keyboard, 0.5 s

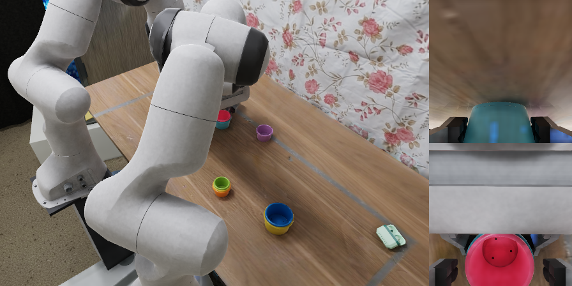R 28 784 938, 0 100 -1, 87 1 49, 78. L 21 818 948, 40 58 -71, 87 0 49, 57. Camera 837, 0 70 71, 100 0 0

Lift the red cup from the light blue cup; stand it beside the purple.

R> d1 w2 L> x4
